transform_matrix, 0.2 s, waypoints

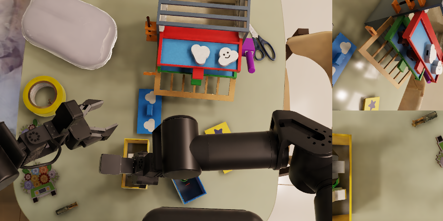R 234 137 93, -1 37 -93, 100 1 0, 16. L 360 208 202, 48 -66 -57, -81 -59 0, 62. Camera 163 45 1168, 22 1 -97, 5 -100 0
right matrix: -0.012 1.000 -0.008 0.234 0.929 0.014 0.371 0.137 0.371 -0.003 -0.929 0.093; gripper: 0.016
left matrix: 0.332 -0.811 0.482 0.360 -0.467 -0.585 -0.663 0.208 0.819 -0.005 -0.573 0.202; gripper: 0.062

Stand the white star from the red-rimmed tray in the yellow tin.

right matrix: -0.011 1.000 -0.009 0.235 0.928 0.013 0.373 0.136 0.373 -0.004 -0.928 0.089; gripper: 0.000
left gripper: 0.063
